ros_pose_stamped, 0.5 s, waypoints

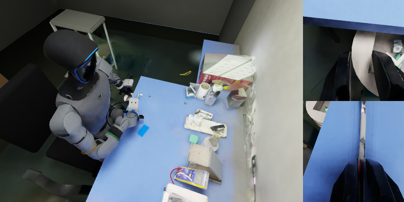R 124 133 23, -19 71 -68, 97 24 -2, 8. L 35 277 -30, 58 8 -81, 14 -99 1, 20. Camera 341 -273 782, -16 54 -82, 96 29 1
right_pose: {position: {x: 0.1240, y: 0.1332, z: 0.0230}, orientation: {x: -0.570, y: -0.718, z: -0.240, w: 0.320}}
right_gripper: {position: 0.0079}
left_pose: {position: {x: 0.0349, y: 0.2771, z: -0.0296}, orientation: {x: -0.948, y: -0.068, z: -0.309, w: 0.018}}
left_gripper: {position: 0.0201}

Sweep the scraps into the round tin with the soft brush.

right_pose: {position: {x: 0.1559, y: 0.1572, z: 0.0310}, orientation: {x: -0.553, y: -0.718, z: -0.258, w: 0.333}}
right_gripper: {position: 0.0000}
left_pose: {position: {x: 0.0350, y: 0.2868, z: -0.0303}, orientation: {x: -0.949, y: -0.069, z: -0.308, w: 0.018}}
left_gripper: {position: 0.0000}
